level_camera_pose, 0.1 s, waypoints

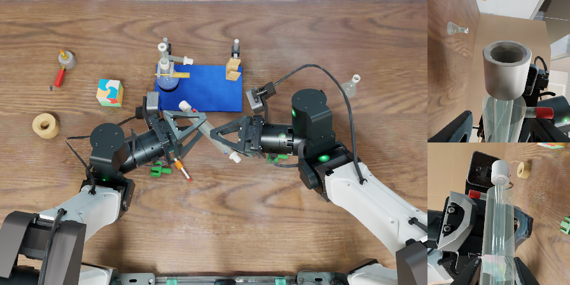R 13 694 252, -96 25 15, 27 95 14, 24. L -20 700 278, 90 5 44, -1 -99 13, 44. Camera 906, 1 95 32, 100 -1 0
R503673313404525515527595514024 L495675319590505544499401513044

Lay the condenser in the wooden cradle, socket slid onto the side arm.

R503674313404525515527595514000 L495675319590504544499401512000
